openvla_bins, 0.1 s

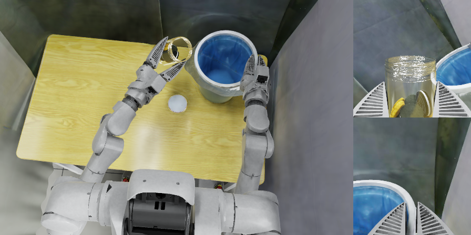R 296 -220 1171, 16 -76 64, 98 17 -5, 18. L -8 -232 1085, 55 -76 35, 64 65 41, 91. Camera 1293, 0 -31 -95

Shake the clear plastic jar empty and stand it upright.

128 128 128 128 128 128 27 139 125 127 134 121 133 170
